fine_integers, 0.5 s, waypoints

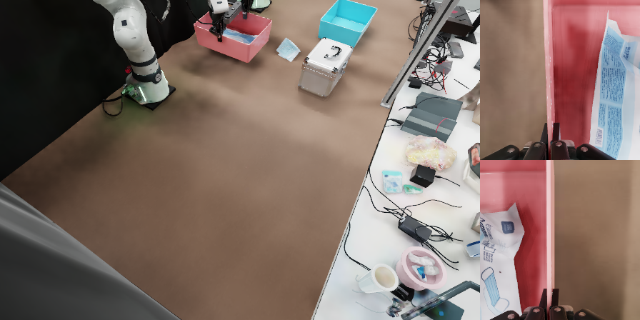R 157 -177 165, -2 9 -100, 3 -100 -9, 4. L 160 57 173, -1 -7 -100, 0 -100 7, 4. Camera 847 -1152 867, -29 49 -82, 86 52 1
15650,-17724,16544,-30487,-471,286,435,15982,5749,17346,30695,54,-110,427

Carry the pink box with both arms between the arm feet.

11204,-15082,17562,-30506,-122,15,0,11246,8592,17727,30530,138,31,0
